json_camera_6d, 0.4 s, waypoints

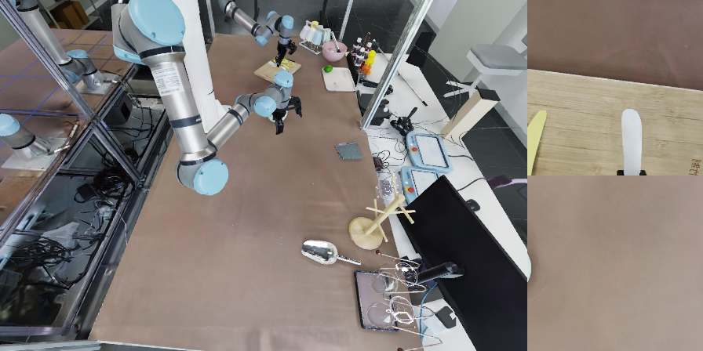R 65 -252 1166, -5 42 91, 17 90 -41, 87. L 115 -843 1715, -13 51 85, -51 70 -50, 14. Camera 1005, 1 -57 -82
{"right": {"position": [0.065, -0.252, 1.166], "rotation": [0.985, -0.132, 0.111, 0.167, 0.897, -0.410], "gripper": 0.087}, "left": {"position": [0.115, -0.843, 1.715], "rotation": [0.852, 0.495, -0.167, -0.506, 0.700, -0.504], "gripper": 0.014}}

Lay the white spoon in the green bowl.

{"right": {"position": [0.065, -0.252, 1.166], "rotation": [0.985, -0.132, 0.111, 0.167, 0.896, -0.411], "gripper": 0.087}, "left": {"position": [0.156, -0.717, 1.637], "rotation": [0.851, 0.483, -0.205, -0.518, 0.712, -0.475], "gripper": 0.000}}
